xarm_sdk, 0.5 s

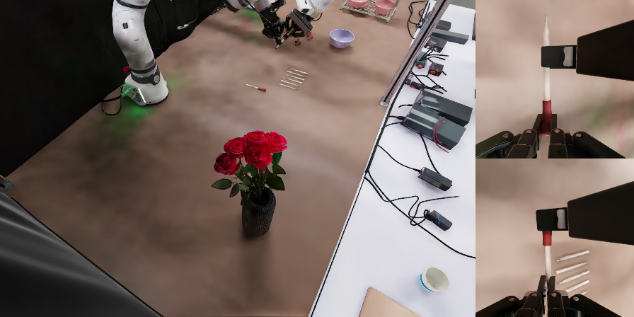R 394 14 121, 54 0 -84, 84 1 54, 5. L 402 90 117, -54 -5 -84, -84 -2 54, 12. Camera 847 -1140 869, -29 48 -83, 86 51 0
right.set_servo_cartesian([394.0, 13.8, 121.1, 147.4, 0.3, 90.7])
right.set_gripper_position(48)
left.set_servo_cartesian([402.3, 90.5, 116.8, 147.5, -1.6, -87.6])
left.set_gripper_position(118)

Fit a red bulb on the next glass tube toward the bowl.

right.set_servo_cartesian([393.8, 21.4, 119.9, 147.5, -0.1, 91.0])
right.set_gripper_position(1)
left.set_servo_cartesian([401.2, 64.9, 114.9, 146.6, -2.9, -86.6])
left.set_gripper_position(1)
